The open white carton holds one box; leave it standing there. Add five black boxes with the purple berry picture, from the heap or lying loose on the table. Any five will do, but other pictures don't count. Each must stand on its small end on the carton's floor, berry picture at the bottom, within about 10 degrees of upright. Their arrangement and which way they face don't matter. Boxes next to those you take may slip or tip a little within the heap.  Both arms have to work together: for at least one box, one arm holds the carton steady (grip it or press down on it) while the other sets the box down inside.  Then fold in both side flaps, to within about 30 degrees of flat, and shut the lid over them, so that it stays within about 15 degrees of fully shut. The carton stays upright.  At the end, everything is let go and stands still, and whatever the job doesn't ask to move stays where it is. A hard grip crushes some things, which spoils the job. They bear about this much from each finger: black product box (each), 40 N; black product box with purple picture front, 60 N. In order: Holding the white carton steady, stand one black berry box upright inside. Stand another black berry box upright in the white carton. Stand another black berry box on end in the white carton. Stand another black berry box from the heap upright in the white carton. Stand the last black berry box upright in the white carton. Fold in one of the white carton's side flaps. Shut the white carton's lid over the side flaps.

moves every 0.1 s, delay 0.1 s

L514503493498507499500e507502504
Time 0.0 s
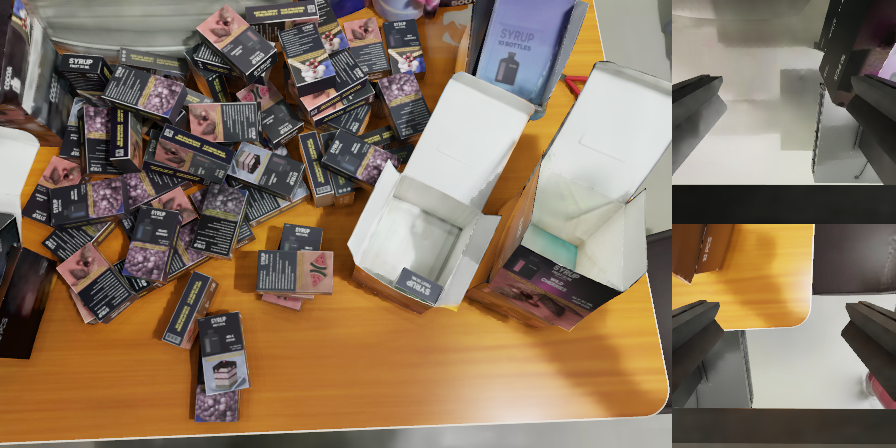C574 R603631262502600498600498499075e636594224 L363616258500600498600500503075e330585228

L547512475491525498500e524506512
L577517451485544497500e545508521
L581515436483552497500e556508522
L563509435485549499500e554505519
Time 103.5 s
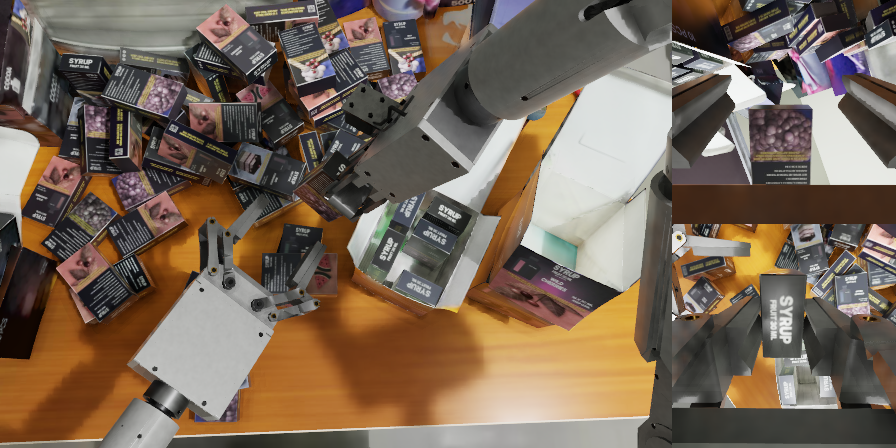C574 R509621294469595509554509583025e563588238 L494641293546531583424466555067e411558248

R586546467492489467500e523510502
R543520484496495484500e512505501
R509504498499499497500
hold
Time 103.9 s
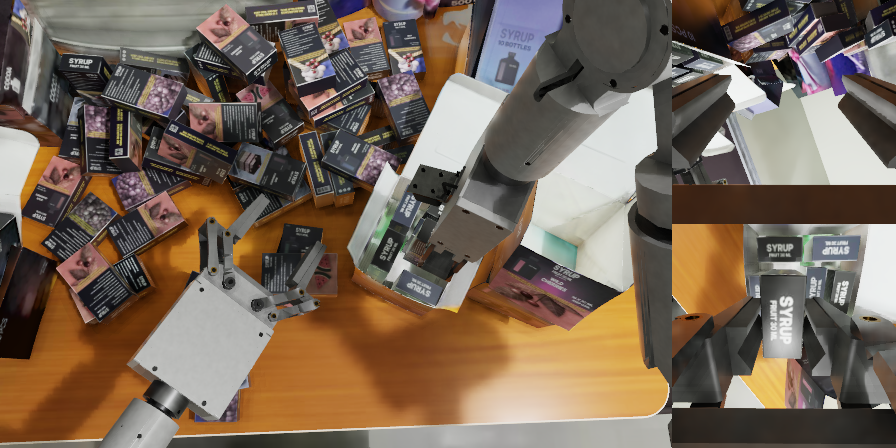C574 R533635284500600499546501589025e569592238 L494641293546531583424466555067e411558248

hold
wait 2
L500500502502501502500e501500500
L503498506507505506500e502499499
L507496511513509511500e504499499
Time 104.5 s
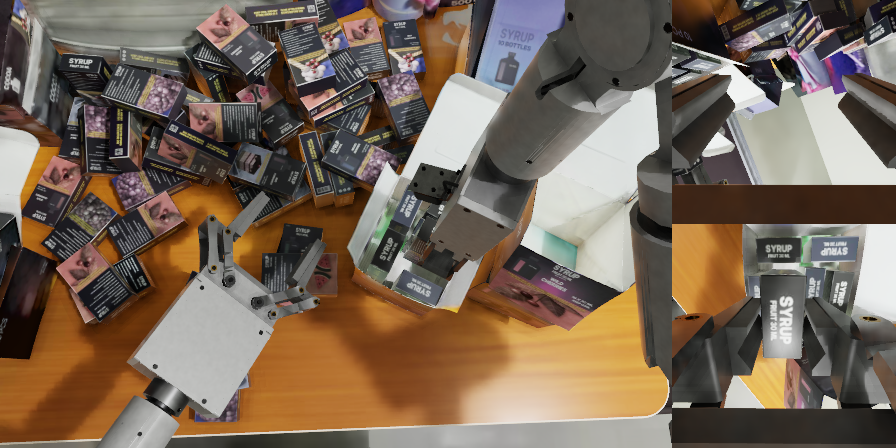C574 R533634284500600499546500589025e569591239 L494640294547530583425463555067e411558248

L511494515519513517500e507500498
L514493517525517522500e508499497
L517492517530520526500e509500497
L519493513534522530500e510500496
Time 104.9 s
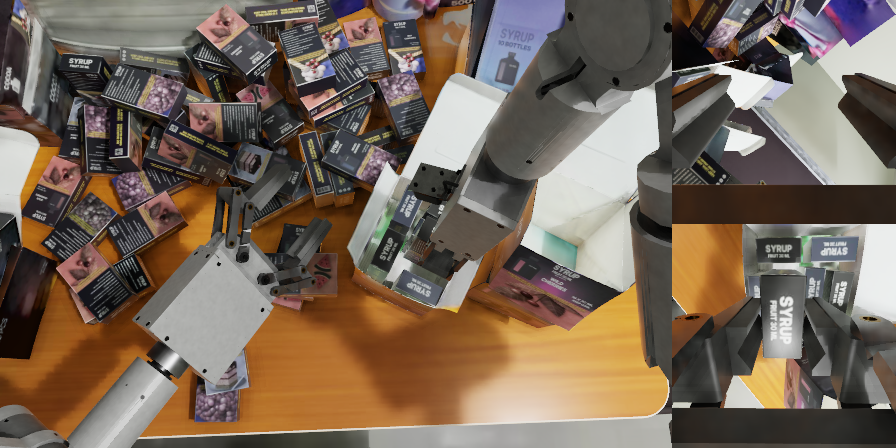C574 R533634284500600499546500589025e569591239 L499638301558517580453427550067e414558247

L520496510538524533500e511500496
L521500506541525535500e511501496
L518505502543526536500e510501496
L515511499545527537500e510501496
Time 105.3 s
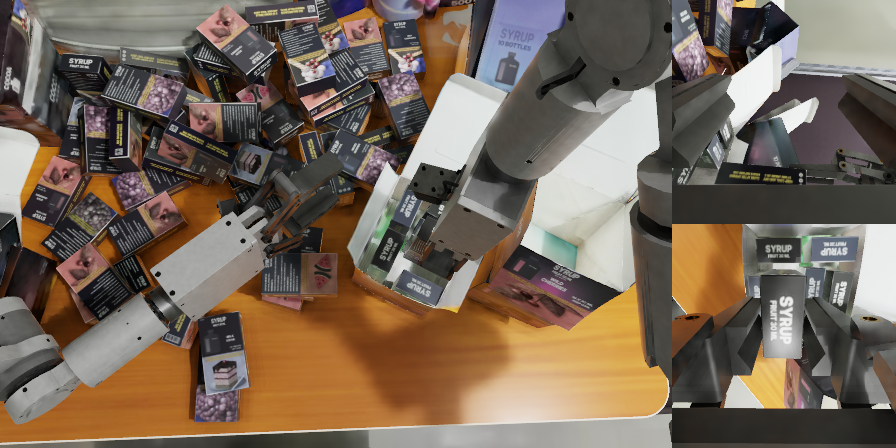C574 R533634284500600499546500589025e569591239 L508637305579507561509400500067e418558245

L510515499545527536500e509500496
L503518499542526534500e508500497
L499519501541525532500e507499497
L495519504537523528500e506501497
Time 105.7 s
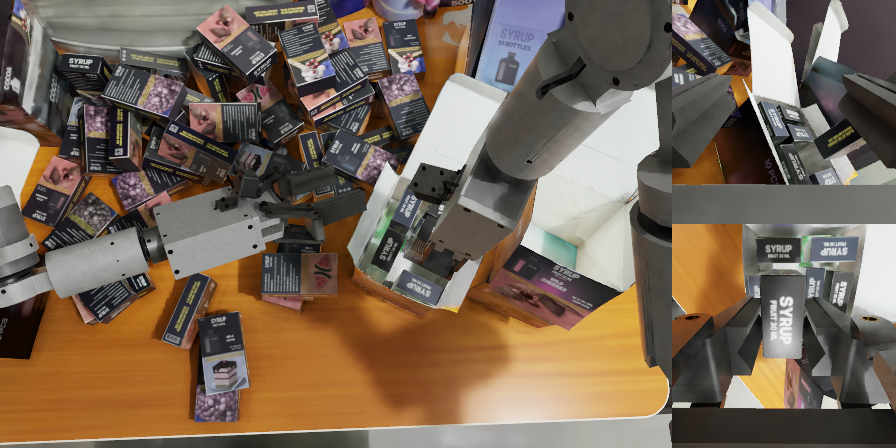C574 R533634284500600499546500589025e569591239 L511644304592520534539440430067e422558243

L492517505532521524500e505501498
L491514505526518520500e504500499
L492510506519512514500e503499499
L495506503511507508500e502499499
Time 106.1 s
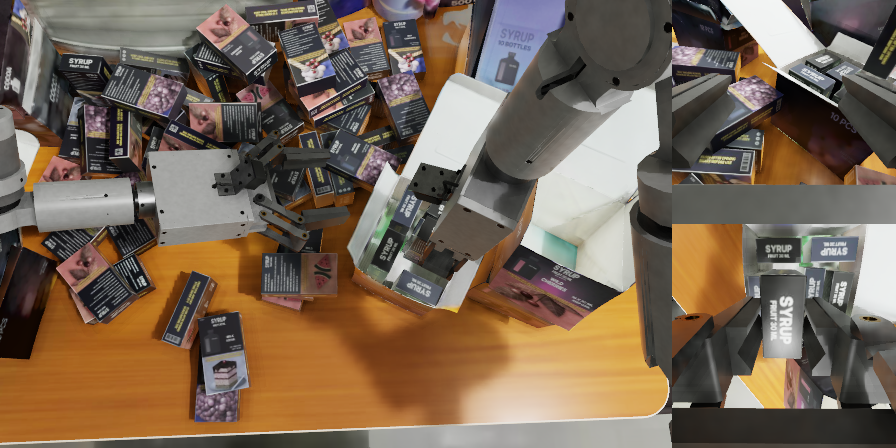C574 R533634284500600499546500589025e569591239 L507651307590537521526491404067e424558242

L499502501503503503500e501499500
hold
hold
hold
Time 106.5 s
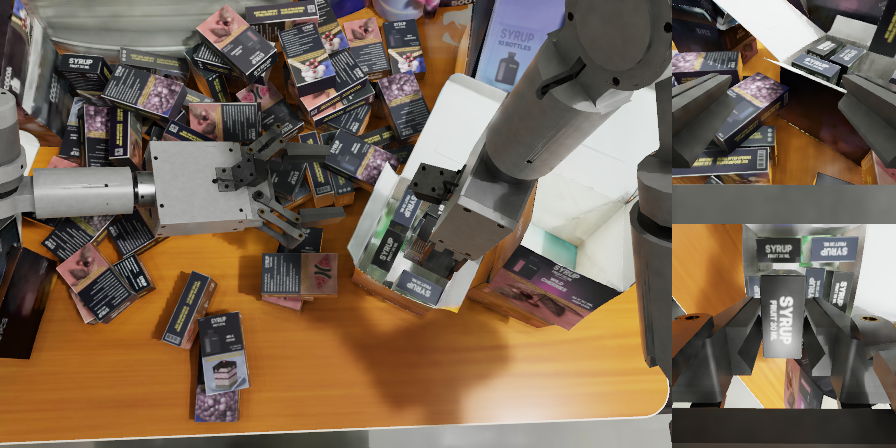C574 R533634284500600499546500589025e569592239 L507651307590540519521499402067e424558242

hold
R500504500
R500509500500501500500
R500511500
R500511500
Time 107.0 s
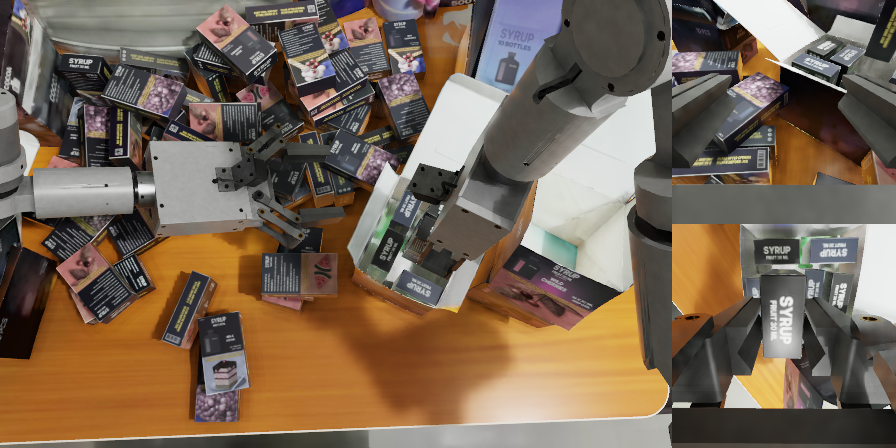C574 R533636285500600500546500589025e570592238 L507651307590540519521499402067e424558242

R500511500
R500511500
R500511499
R500511499
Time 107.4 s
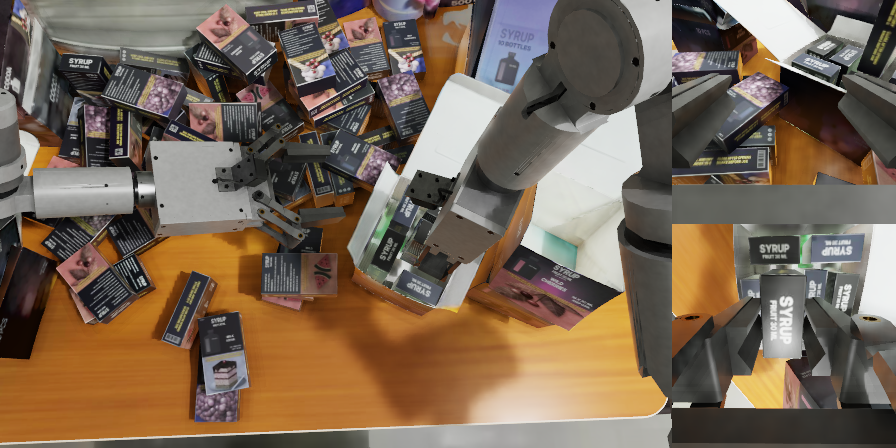C574 R533641285500600500547500588025e571594236 L507651307590540519521499402067e424558242

R501511500
R501511500
R500511500
R500511500
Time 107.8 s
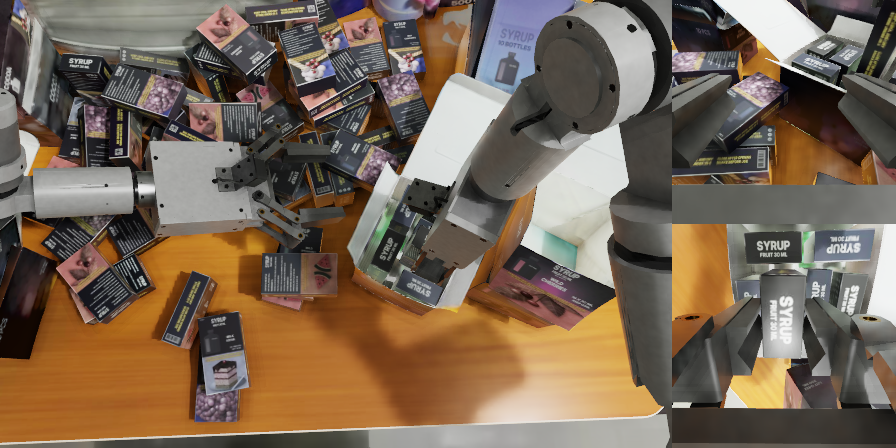C574 R533645285500600500547500588025e571597234 L507651307590540519521499402067e424558242

R500511499e497505493
R500511499e496505493
R500511499
R500511500
